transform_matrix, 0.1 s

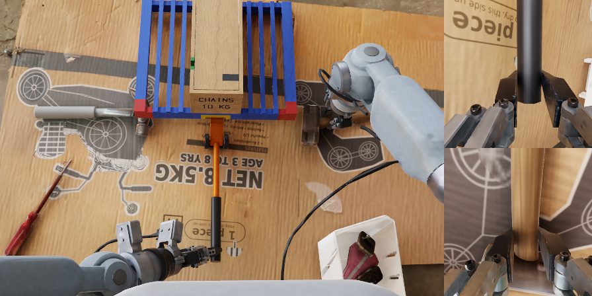R 471 -240 21, -1 5 -100, -98 -19 0, 24. L 177 27 62, 20 -63 -75, 8 -75 65, 22. Camera 107 12 1219, 25 0 -97, -1 -100 0
right matrix: 0.191 -0.981 -0.014 0.471 -0.980 -0.192 0.052 -0.240 -0.053 0.004 -0.999 0.021; gripper: 0.024
left matrix: 0.977 0.085 0.195 0.177 0.191 -0.755 -0.627 0.027 0.094 0.650 -0.754 0.062; gripper: 0.022

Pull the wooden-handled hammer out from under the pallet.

right matrix: 0.188 -0.982 -0.010 0.473 -0.981 -0.188 0.048 -0.247 -0.049 0.001 -0.999 0.023; gripper: 0.000
left matrix: 0.978 0.092 0.188 0.171 0.190 -0.771 -0.608 0.037 0.088 0.631 -0.771 0.053; gripper: 0.000
